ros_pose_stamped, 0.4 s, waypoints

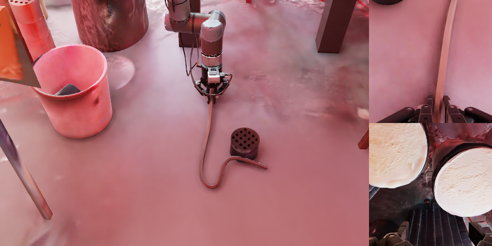R 373 -379 1159, 46 -1 -89, 3 100 0, 88. L -381 188 29, -16 -3 -99, -12 99 -1, 17. Camera -1491 173 1205, 64 7 -76, 9 -100 -2
right_pose: {position: {x: 0.3730, y: -0.3791, z: 1.1594}, orientation: {x: 0.012, y: 0.972, z: -0.002, w: 0.236}}
right_gripper: {position: 0.0875}
left_pose: {position: {x: -0.3814, y: 0.1883, z: 0.0287}, orientation: {x: 0.059, y: -0.995, z: 0.009, w: 0.082}}
left_gripper: {position: 0.0172}

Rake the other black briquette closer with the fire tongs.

right_gripper: {position: 0.0876}
left_pose: {position: {x: -0.3603, y: 0.1870, z: 0.0276}, orientation: {x: 0.061, y: -0.995, z: 0.009, w: 0.080}}
left_gripper: {position: 0.0004}
